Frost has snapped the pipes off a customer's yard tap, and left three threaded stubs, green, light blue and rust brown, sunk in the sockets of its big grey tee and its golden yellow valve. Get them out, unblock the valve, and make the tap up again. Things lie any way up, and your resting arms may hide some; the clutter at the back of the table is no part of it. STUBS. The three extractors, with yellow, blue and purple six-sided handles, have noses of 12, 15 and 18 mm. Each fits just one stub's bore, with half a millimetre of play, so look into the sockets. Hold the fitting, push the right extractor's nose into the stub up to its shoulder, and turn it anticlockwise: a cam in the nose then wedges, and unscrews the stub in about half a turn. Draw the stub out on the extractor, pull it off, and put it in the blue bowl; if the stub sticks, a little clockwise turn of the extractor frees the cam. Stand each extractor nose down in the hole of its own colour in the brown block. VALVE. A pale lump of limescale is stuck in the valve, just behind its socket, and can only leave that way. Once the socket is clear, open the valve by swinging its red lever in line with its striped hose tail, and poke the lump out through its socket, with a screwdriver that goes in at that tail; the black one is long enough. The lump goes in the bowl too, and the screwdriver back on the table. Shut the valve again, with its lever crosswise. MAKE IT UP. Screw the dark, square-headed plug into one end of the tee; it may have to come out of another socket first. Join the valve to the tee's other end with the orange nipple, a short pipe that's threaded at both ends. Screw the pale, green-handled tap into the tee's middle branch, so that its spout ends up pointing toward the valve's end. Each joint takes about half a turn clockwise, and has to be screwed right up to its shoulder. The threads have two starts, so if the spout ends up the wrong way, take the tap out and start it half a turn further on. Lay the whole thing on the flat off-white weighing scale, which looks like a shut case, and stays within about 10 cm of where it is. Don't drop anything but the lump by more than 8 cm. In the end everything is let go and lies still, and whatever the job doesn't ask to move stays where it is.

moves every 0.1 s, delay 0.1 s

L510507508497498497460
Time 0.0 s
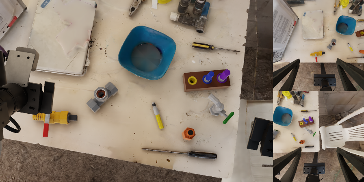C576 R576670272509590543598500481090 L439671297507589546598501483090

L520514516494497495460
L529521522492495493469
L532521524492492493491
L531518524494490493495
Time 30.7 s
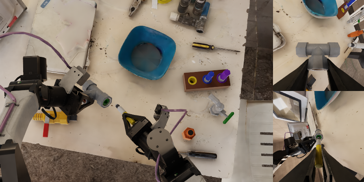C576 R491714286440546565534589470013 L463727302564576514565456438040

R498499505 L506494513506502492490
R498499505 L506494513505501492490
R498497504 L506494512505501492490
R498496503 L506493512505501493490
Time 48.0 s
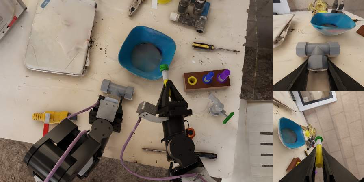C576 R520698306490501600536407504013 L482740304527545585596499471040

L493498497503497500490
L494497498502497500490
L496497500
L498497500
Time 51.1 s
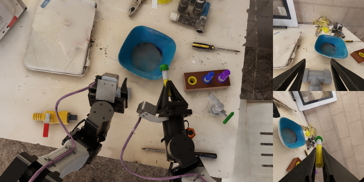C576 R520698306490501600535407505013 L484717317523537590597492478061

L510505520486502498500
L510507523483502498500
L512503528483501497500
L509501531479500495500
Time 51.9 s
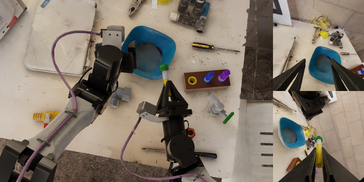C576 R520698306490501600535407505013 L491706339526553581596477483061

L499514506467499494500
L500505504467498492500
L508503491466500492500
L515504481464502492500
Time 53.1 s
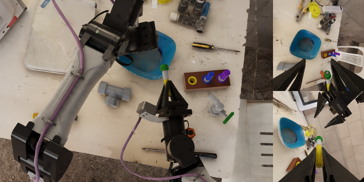C576 R520698306490501600535407505013 L509690333543585532589454501061

L512507465479503500500
L510508467480502500500
L509509470482502500500
L508508473484502501500
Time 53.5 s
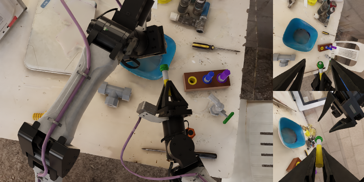C576 R520698306490501600535407505013 L512689327544587522589454504061

L507508477486502501500
L506508481488502501500
L505509482488502501500
L505510482488502501500
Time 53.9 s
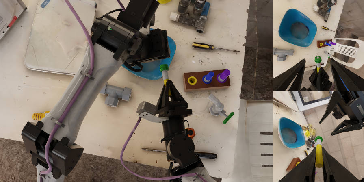C576 R520698306490501600535407505013 L514688322544588515589454506061

L505510482488502501500
L504510482489501501500
L503510485490501501500
L503509488491501501500
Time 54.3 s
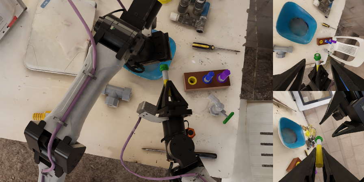C576 R520698306490501600535407505013 L514689320544589510589455508061

L502509490492501501500
L502509491493501500500
L502509491493501500500
L502510490493501500500
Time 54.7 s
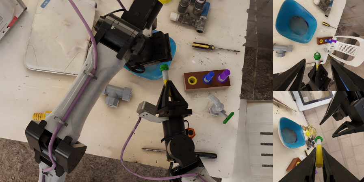C576 R520698306490501600535407505013 L515688319544589509589455509061

L501510492494501501500
L501508494495501501500
L500506496497501501500
L500502498
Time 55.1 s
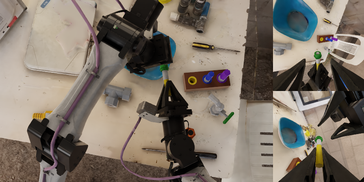C576 R520698306490501600535407505013 L515691317544590504589456510061

hold
L500497500
L500498500
L500498500
L500498501
L500498501
L500498501
L500498501
L500498501
L502503499501499500488
L505507496500498500488
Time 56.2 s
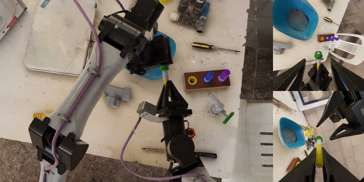C576 R520698306490501600535407505013 L515691317543590503589457511058

L507512495500498500493
L508509497
L507503501503498498500
L505499503504497498500
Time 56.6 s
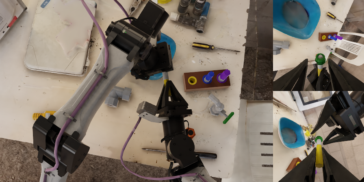C576 R520698306490501600535407505013 L517698314542591500590458512049

L504498504504497498500
L504499503504498499500
L504499503503498499500
L502498503503498499500
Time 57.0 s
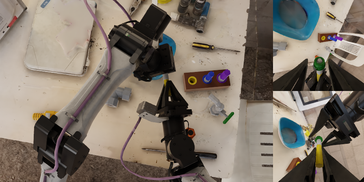C576 R520698306490501600535407505013 L519700315543590501590457512049

L501499503503498500500
L500500503
L500498503
L499496502
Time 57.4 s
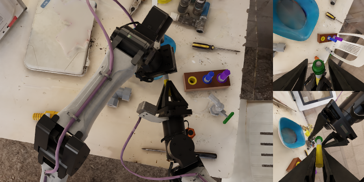C576 R520698306490501600535407505013 L520702315543590502589457512049

L498496502
L497496502
L497496501
L498496501
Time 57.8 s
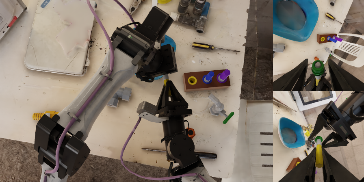C576 R520698306490501600535407505013 L520702315543590502589457512049

L498495501
L499496501
L500498500
hold
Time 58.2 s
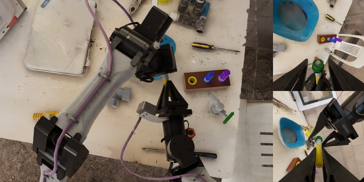C576 R520698306490501600535407505013 L520700315543590504589457512049

hold
hold
L500501500499500500465
L500501500499501500465
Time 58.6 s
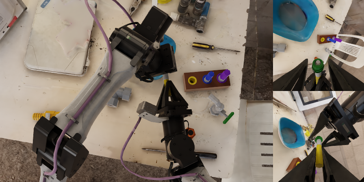C576 R520698306490501600535407505013 L520700316543590504589457512033

L500501500499501500482
L500501500500500500490
L500501500499500500490
L500501500499500500490
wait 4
R500500500499500505490
R500501500499500510490
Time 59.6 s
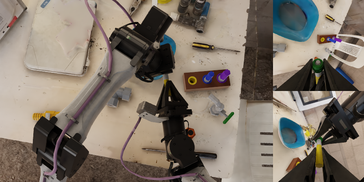C576 R520698306490501600536407504013 L520700316543590504589457512026

R500501500497500517490
R500501500497500522490
R500502497496500524490 L501502499
R501502495496500524490 L501503499
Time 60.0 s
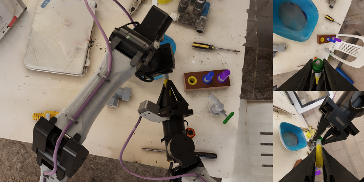C576 R520698306490501599548413505013 L520700316543590505589457512026

R502502489496500523490 L500503499
R504502485497500520490 L500503500
R504502484497500515490 L500503500
R504501485498501512490 L500502503
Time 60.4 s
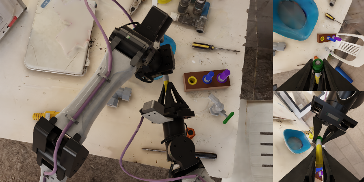C576 R520698305489501599565424508013 L520700314543590502589457513026

R504500485499501510490 L501501505
R503499485499501510490 L500500506503500500490
R504499484499501510490 L500500506503500500490
R503499487499501508490 L500500506503500500490
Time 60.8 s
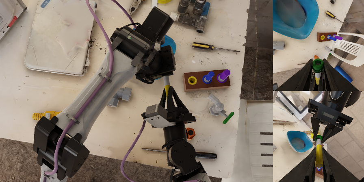C576 R521699301490502599572431509013 L520700314543590502589457513026

R503499488499501507490 L500500503
R504500489499501506490
R505502491499501504490 L498501499
R505503493499501503490 L498501498
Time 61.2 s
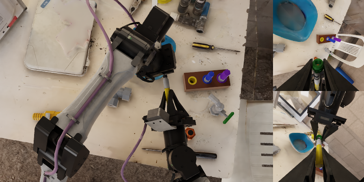C576 R520698300489501599575435509013 L521700315544590504589456512026

R504503494 L498501498
R504503494 L499501498
R504503494 L498501498
R503500496 L498501498
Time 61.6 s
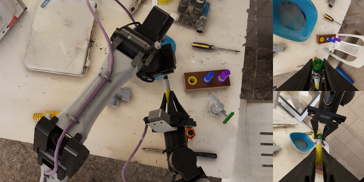C576 R521699299489502599576436509013 L521700315544590504589456512026

R501497498 L499501498
R501496499 L499501498
R500498499 L499501498
hold
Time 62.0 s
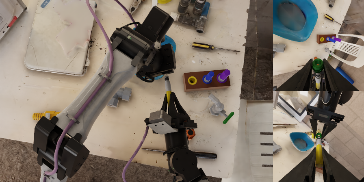C576 R521698298490501599577437509013 L520700315543590504589456511026

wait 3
R500507507497501496490 L498498505501499500490
R501514514493502492490 L495496510502497500490
R502523526488503486490 L492494517504496500490
R503530536484503481490 L490492523506495500490
